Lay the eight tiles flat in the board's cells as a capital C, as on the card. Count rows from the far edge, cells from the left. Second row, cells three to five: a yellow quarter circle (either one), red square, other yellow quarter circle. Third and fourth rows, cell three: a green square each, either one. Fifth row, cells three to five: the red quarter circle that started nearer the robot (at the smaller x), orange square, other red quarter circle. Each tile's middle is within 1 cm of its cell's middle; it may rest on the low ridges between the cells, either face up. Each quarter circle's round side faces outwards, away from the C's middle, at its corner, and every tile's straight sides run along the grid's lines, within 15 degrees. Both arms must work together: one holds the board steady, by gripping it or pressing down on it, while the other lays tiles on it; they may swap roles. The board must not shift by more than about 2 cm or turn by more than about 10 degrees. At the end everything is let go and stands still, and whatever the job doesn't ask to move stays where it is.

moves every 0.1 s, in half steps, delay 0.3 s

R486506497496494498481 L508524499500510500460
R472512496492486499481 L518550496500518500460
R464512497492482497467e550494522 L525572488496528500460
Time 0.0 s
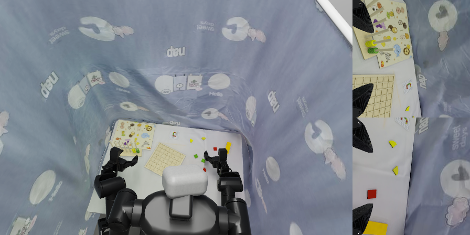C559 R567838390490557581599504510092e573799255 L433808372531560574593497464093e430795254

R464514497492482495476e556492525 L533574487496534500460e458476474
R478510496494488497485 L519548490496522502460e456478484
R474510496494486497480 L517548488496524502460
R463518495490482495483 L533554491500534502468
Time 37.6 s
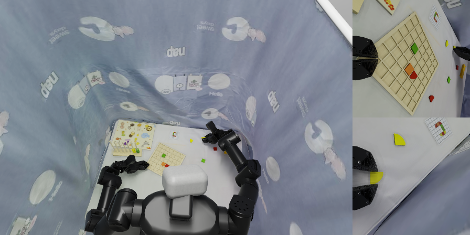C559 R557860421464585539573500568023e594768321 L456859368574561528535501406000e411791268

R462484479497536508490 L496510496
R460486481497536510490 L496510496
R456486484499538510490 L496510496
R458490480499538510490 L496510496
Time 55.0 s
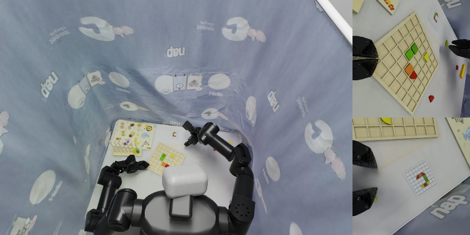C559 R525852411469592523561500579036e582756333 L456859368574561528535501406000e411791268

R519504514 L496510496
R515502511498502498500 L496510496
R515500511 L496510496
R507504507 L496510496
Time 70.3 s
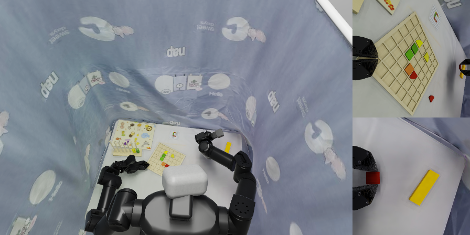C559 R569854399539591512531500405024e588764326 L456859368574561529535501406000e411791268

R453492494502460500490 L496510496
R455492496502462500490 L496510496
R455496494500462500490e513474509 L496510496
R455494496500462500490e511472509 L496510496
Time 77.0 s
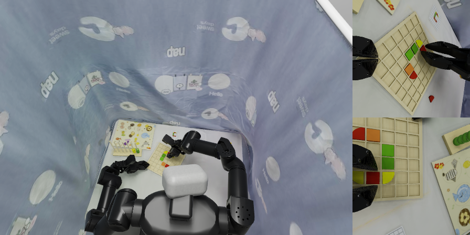C559 R491858389464591518546500589030e569749338 L456859368574561529535501406000e411791268

R513470483491530489500e497516494 L496510496
R512482477491534487500e493530491 L496510496
R506488473489536491500 L496510496
R512494473489536493500 L496510496
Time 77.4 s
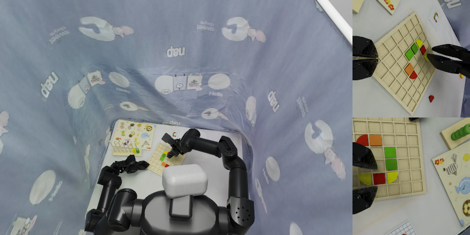C559 R495852387475595520558499581032e570749338 L456859368574561529535501406000e411791268

R516496475489536493500 L496510496
R520500472487536493500 L496510496
R518500474490538495500 L496510496
R520500474490538495500 L496510496
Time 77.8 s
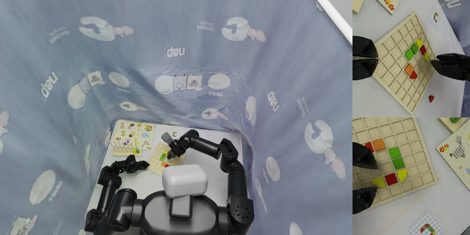C559 R497850381486597518577499564032e569754336 L456859368574561529535501406000e411791268

R519502468490536497500 L496510496
R517502470492536499500 L496510496
R519504468492538499500 L496510496
R517502466492538501505 L496510496
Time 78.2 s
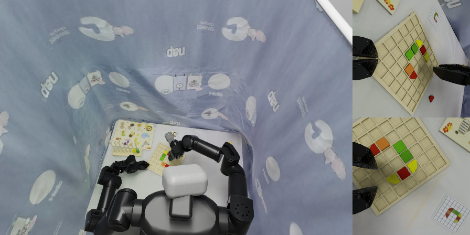C559 R501850376495599514591499541032e572759333 L456859368574561529535501406000e411791268

R517502466494536501505 L496510496
R517504466496536500505 L496510496
R517504466496538502500 L496510496
R517506464498538502500 L496510496
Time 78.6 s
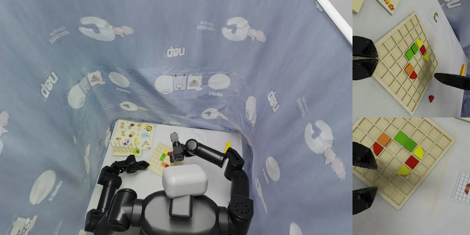C559 R506850371499599511599499514035e579766328 L456859368574561529535501406000e411791268

R519506466498538500500e532512479 L496510496
R517506464500536500500e531506483 L496510496
R521506468504534500500 L496510496
R519508466504536500500 L496510496
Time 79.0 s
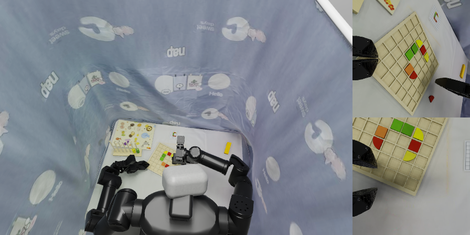C559 R509850366501600510599500489037e584771323 L456859368574561529535501406000e411791268

R519510462502536498500 L496510496
R517508466504536498500e509510487 L496510496
R517508466506536497500e505504493 L496510496
R512506479506518497500 L496510496
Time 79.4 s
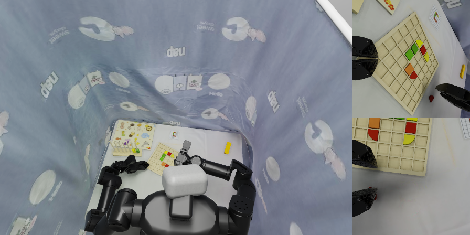C559 R514851360506599512591500459038e589774318 L456859368574561529535501406000e411791268

R508508481504516498500 L496510496
R513508485504522496500e493488515 L496510496
R508510477504520496500e490482523 L496510496
R503502488504508496500 L496510496
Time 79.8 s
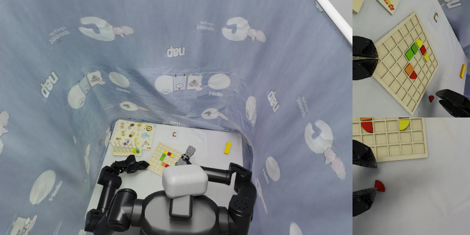C559 R517852356510598515581501442038e589775317 L456859368574561529535501406000e411791268

R501508494502502498500 L496510496
R500512498 L496510496
R500516496502504500500e492482521 L496510496
R502516496e488476525 L496510496
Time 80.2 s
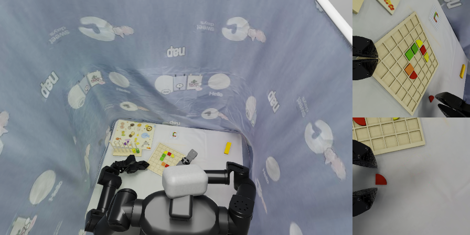C559 R519854353513598515576500435038e588773319 L456859368574561529535501406000e411791268

R502508502 L496510496
L496510496
L496510496
L496510496
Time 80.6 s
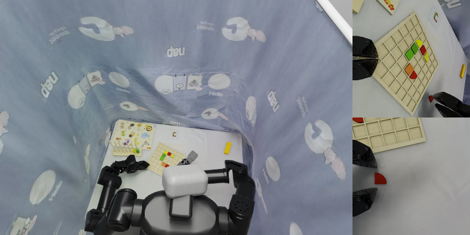C559 R519856352513598516574500433038e587772321 L456859368574561529535501406000e411791268

L496510496
L496510496
L496510496
L496510496
L496510496
R504506502 L496510496
R506510503 L496510496
R506512501e495486514 L496510496
R506514499e492482519 L496510496
R502510504 L496510496
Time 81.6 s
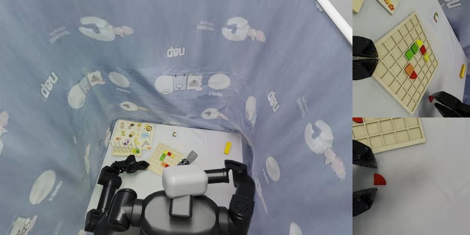C559 R519857353513598516575501433038e587771322 L456859368574561529535501406000e411791268

R502512502 L496510496
R502508500 L496510496
R500506496e489484515 L496510496
R500504496498500500462e489484517 L496510496
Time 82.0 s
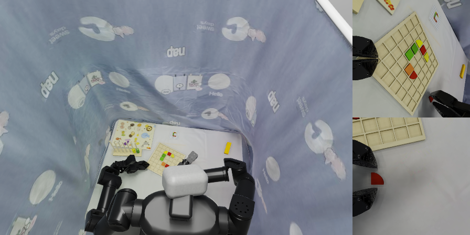C559 R520860354513598516574501433038e586769324 L456859368574561529535501406000e411791268

R500502498500498498462 L496510496
R502502496500500498470 L496510496
R501502494500500498477 L496510496
R501502494498500500477 L496510496
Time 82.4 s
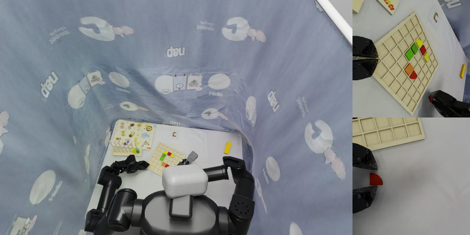C559 R520860354514598516574501433023e585767326 L456859368574561529535501406000e411791268

R501502494498500500477 L496510496
R494478499 L496510496
R486456503 L496510496
R459454518502494502490 L496510496
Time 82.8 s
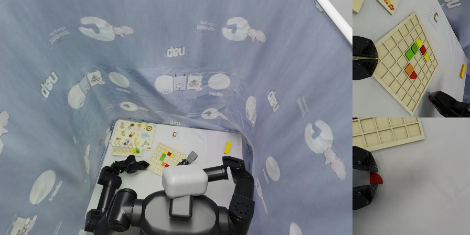C559 R520860354514598516574500433023e585766326 L456859368574561529535501406000e411791268

R438466528502488500490e453468534 L496510496
R434474530502486500490e441468535 L496510496
R437478536506476497490 L496510496
R441488531506468495490 L496510496
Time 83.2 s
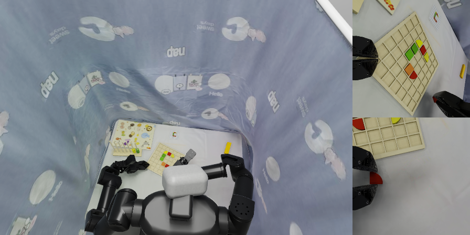C559 R513854355514598515576499435023e581763329 L456859368574561529535501406000e411791268

R448494527506464497490 L496510496
R460496524506464497490 L496510496
R470498519504464498490 L496510496
R467496517504464498490 L496510496
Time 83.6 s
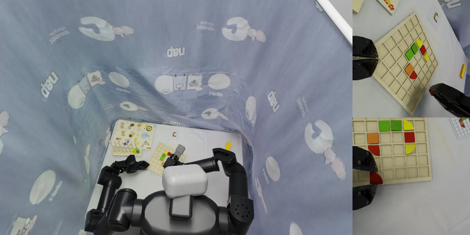C559 R502851360512597521587500450023e572758334 L456859368574561529535501406000e411791268

R474496518506464497490 L496510496
R475498516506464497490 L496510496
R479500516506464497490 L496510496
R479498516508464499490e502498500 L496510496
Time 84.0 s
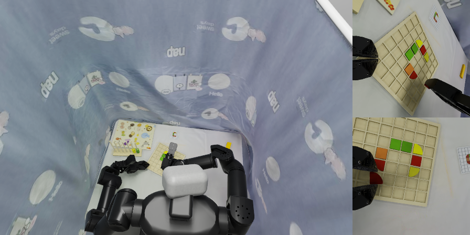C559 R494850364507596526597500475023e569754336 L456859368574561529535501406000e411791268

R481498514508464499490e508504497 L496510496
R481502510504466502490 L496510496
R483502512504466502490 L496510496
R485500515506464499490 L496510496
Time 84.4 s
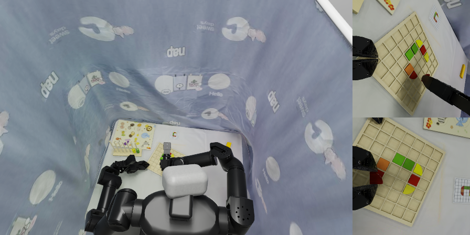C559 R489850367499595532600500505023e568751338 L456859368574561529535501406000e411791268

R485500511506464499490e506502499 L496510496
R485498511506464501490e510508497 L496510496
R485502509504466504490 L496510496
R485500511504466502490 L496510496
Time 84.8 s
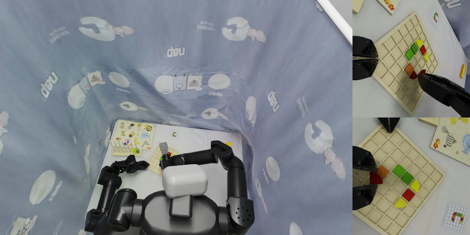C559 R485850368490594534595499532023e568749338 L456859368574561529535501406000e411791268

R489500513506464501490 L496510496
R487500511506464501490e504500500 L496510496
R491502509506464501490e506506497 L496510496
R485502509503466506490 L496510496
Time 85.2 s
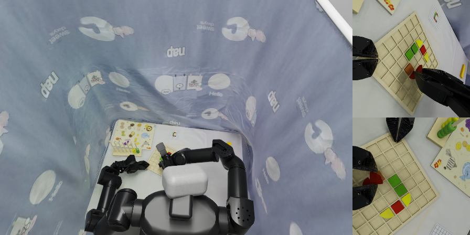C559 R481850370478592532584501555023e568748339 L456859368574561529535501406000e411791268

R489502509502466504490 L496510496
R493502513504466502490 L496510496
R491504507504464504490e502502500 L496510496
R491504509504464504490e504510498 L496510496
